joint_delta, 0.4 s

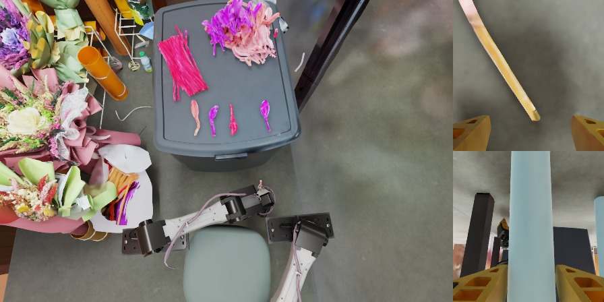R joints 154 197 139 -80 15 -17, -235 -70 -288, 75 -9 -65, 6 100 -6, 35. L joints -73 201 113 18 1 -39, 121 -170 -440, 9 -33 -94, -58 -79 22, 59. Camera 2 -2 822, 32 -2 -95, -8 -100 -1

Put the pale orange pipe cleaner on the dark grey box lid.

R500500500500500500465 L493547573482478516501
